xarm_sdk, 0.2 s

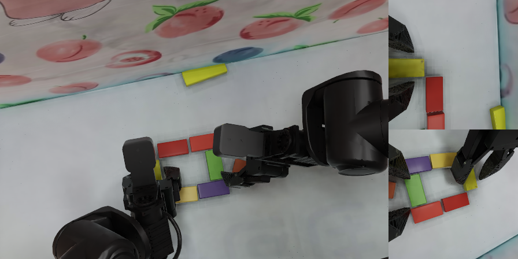R 291 -41 52, 13 43 -89, 96 -29 0, 47. L 299 105 16, 45 -2 -89, -3 -100 0, 48. Camera 177 45 1011, 19 -4 -98, -20 -98 0
right.set_servo_cartesian([291.1, -41.3, 52.1, 179.8, -26.7, 73.5])
right.set_gripper_position(422)
left.set_servo_cartesian([298.6, 104.7, 15.9, 179.8, -26.7, -1.7])
left.set_gripper_position(433)

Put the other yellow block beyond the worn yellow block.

right.set_servo_cartesian([291.2, -41.5, 52.0, 179.8, -26.6, 73.4])
right.set_gripper_position(434)
left.set_servo_cartesian([299.7, 104.6, 25.1, 179.9, -26.9, -1.6])
left.set_gripper_position(441)
